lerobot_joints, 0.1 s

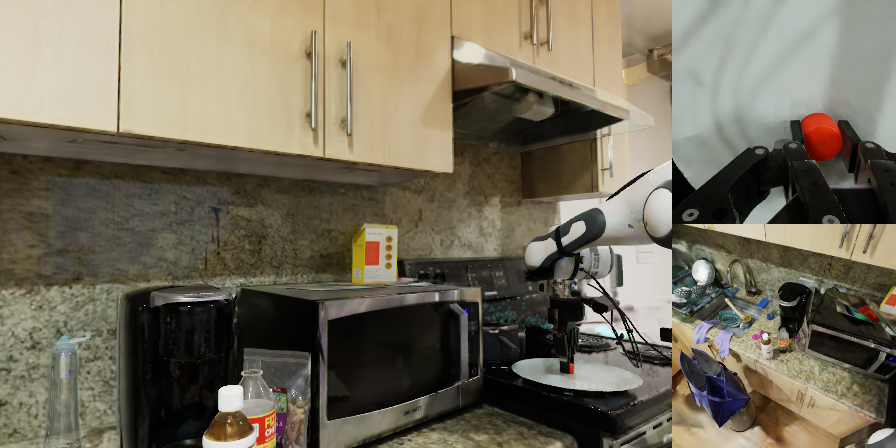R joints -69 46 7 -66 -3 113 -47, 332 -687 91, 2 -1 -100, 26 97 -1, 30. Camera 316 530 390, 47 -88 5, -88 -47 -1
{"j1.pos": -68.7, "j2.pos": 45.8, "j3.pos": 6.6, "j4.pos": -66.4, "j5.pos": -3.1, "j6.pos": 113.2, "j7.pos": -47.2, "grip.pos": 34}

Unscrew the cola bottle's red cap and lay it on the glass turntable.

{"j1.pos": -68.6, "j2.pos": 46.0, "j3.pos": 6.6, "j4.pos": -65.9, "j5.pos": -3.0, "j6.pos": 112.8, "j7.pos": -46.8, "grip.pos": 5}
